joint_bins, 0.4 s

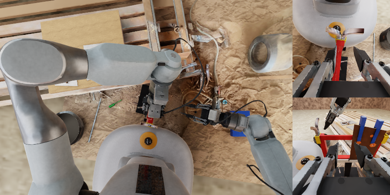R joints -80 25 23 109 45 14 -60, 292 -124 460, 11 97 -21, 99 -11 -1, 32. L joints -51 -76 94 -98 -42 -26 75, 239 18 456, -56 8 -82, 2 100 8, 35. Camera 258 37 1233, 8 1 -100, 13 -99 0

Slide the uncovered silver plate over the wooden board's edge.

128 128 128 128 128 128 128 88 117 156 144 121 136 156 112 79
